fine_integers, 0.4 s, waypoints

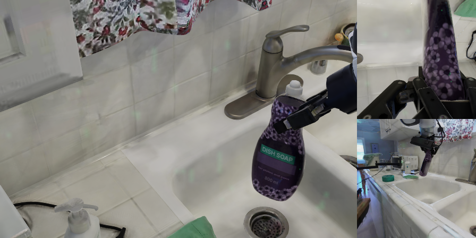R 582 220 207, 29 62 -73, -70 66 28, 42. Camera -41 519 820, 73 -11 -67, -15 -99 0
58188,22012,20714,-8750,23660,6959,4222

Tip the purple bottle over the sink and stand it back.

59169,19877,25028,-7869,23472,9459,331
